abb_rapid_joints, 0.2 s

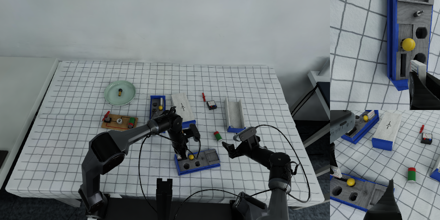R joints -27 52 -28 59 55 -88, 238 -246 167, 65 43 -62, 55 -84 0, 70. L joints -49 109 -84 -20 65 30, 202 -47 89, -20 -24 -95, -93 -26 27, 9. Camera -133 21 928, 55 2 -83, 5 -100 1
T_ROB_R: MoveAbsJ [-27.2,51.9,-27.9,58.6,54.8,-88.1], vmax, fine, tool0;
T_ROB_R: g_MoveTo 69.8;
T_ROB_L: MoveAbsJ [-49.5,109.1,-84.1,-19.9,65.3,30.4], vmax, fine, tool0;
T_ROB_L: g_MoveTo 8.8;

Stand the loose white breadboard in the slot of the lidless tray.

T_ROB_R: MoveAbsJ [-27.2,51.9,-27.9,58.6,54.9,-88.0], vmax, fine, tool0;
T_ROB_R: g_MoveTo 70.3;
T_ROB_L: MoveAbsJ [-49.4,110.0,-84.5,-19.7,65.3,30.2], vmax, fine, tool0;
T_ROB_L: g_MoveTo 1.9;
